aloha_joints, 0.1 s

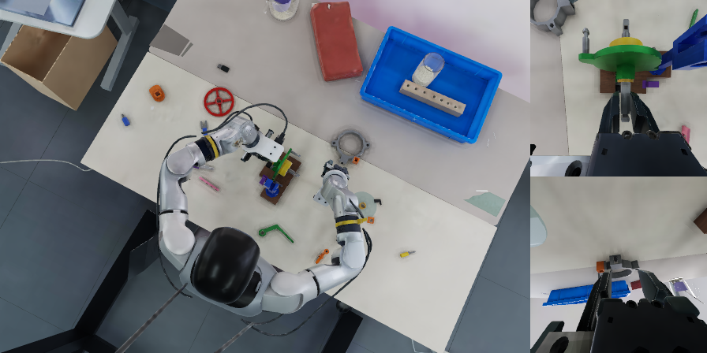R joints -60 -50 55 18 -70 -36 39, 391 -148 51, 58 6 -81, 7 99 13, 37. L joints -82 42 -79 27 -34 18 -64, 327 41 79, -5 -48 -88, -99 13 -2, 12. Camera 49 -72 1468, 16 7 -98, 40 -91 0
[-1.427, 0.734, -1.377, 0.463, -0.596, 0.316, -1.112, 0.15, -1.054, -0.869, 0.967, 0.318, -1.228, -0.624, 0.677, 0.45]

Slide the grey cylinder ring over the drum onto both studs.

[-1.427, 0.734, -1.377, 0.463, -0.596, 0.316, -1.112, 0.00, -1.065, -0.860, 1.004, 0.321, -1.331, -0.580, 0.691, 0.44]
